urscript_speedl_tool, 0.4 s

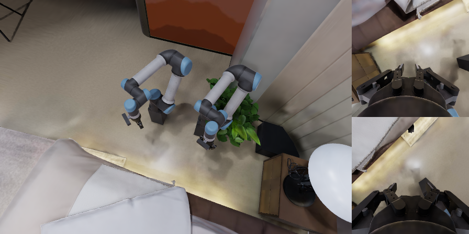R -284 1252 522, 1 100 -1, -53 1 85, 85. L 229 1277 347, 4 99 -14, -74 13 66, 35. Camera 1629, 0 91 42, 100 0 0

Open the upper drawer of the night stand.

speedl(in_tool([0.000, 0.000, 0.000, 0.00, 0.00, 0.00]), a=5) # right
rq_move(0) # right
speedl(in_tool([-0.047, -0.170, 0.087, 0.50, 0.24, -1.03]), a=5) # left
rq_move(254) # left
